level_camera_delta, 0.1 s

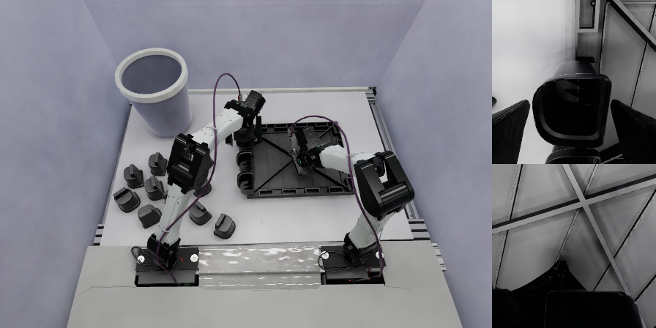R 203 939 500, -18 90 39, 91 0 41, 0. L -15 884 598, -3 92 38, 100 2 4, 86. Camera 960, 0 87 49, 100 1 0

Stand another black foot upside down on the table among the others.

R508520479490500496500 L502500505502500498501
